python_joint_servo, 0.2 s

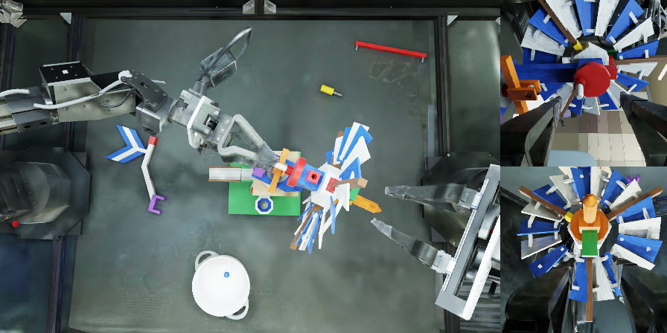R joints 27 -35 27 141 -69 57, -12 -160 325, 31 68 -67, -91 42 1, 32. L joints 27 3 29 68 -56 -143, 48 -21 270, -40 -91 -5, -1 -5 100, 55. Camera 2 -4 694, 9 2 -100, 1 -100 -2
right.servo_j([0.463, -0.613, 0.469, 2.467, -1.204, 1.002])
right.gripper.move(0.032)
left.servo_j([0.469, 0.052, 0.514, 1.190, -0.982, -2.495])
left.gripper.move(0.055)

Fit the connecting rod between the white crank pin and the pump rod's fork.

left.servo_j([0.470, 0.043, 0.518, 1.193, -0.984, -2.502])
left.gripper.move(0.056)
